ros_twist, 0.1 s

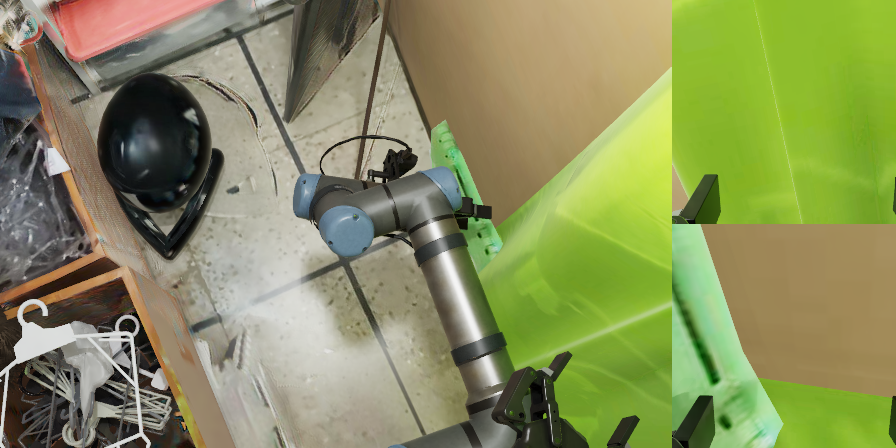R 410 -334 414, -42 -86 -27, -12 -25 96, 88. L 128 -240 942, 43 -84 -33, -90 -41 -15, 88. Camera 207 18 1808, 20 -9 -98, -39 -92 0

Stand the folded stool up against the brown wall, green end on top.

right_twist: {linear: {x: 0.000, y: -0.017, z: 0.000}, angular: {x: 0.00, y: 0.00, z: 0.00}}
right_gripper: {position: 0.087}
left_twist: {linear: {x: 0.000, y: 0.000, z: 0.000}, angular: {x: 0.00, y: 0.00, z: 0.00}}
left_gripper: {position: 0.088}
